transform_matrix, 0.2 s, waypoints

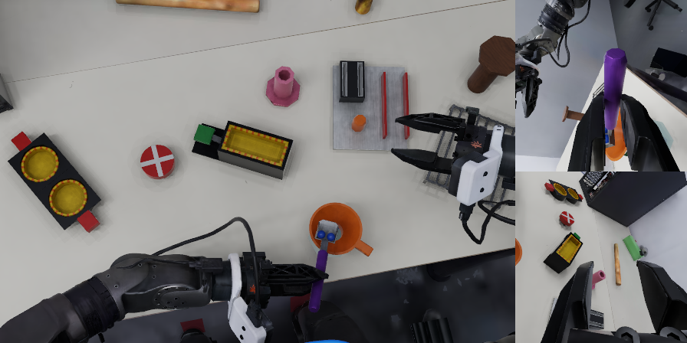R 287 -183 224, 45 86 -24, 68 -15 72, 33. L 151 -52 138, -16 -97 -17, -42 22 -88, 13. Camera 77 36 958, 26 -5 -96, -20 -98 0
right matrix: -0.581 0.679 0.449 0.287 0.485 -0.155 0.861 -0.183 0.654 0.718 -0.239 0.224; gripper: 0.033
left matrix: -0.894 -0.418 -0.160 0.151 0.069 0.225 -0.972 -0.052 0.442 -0.880 -0.172 0.138; gripper: 0.013

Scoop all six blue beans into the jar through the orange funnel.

right gripper: 0.034
left matrix: -0.810 -0.529 -0.253 0.150 0.088 0.317 -0.944 -0.061 0.580 -0.787 -0.210 0.142; gripper: 0.000
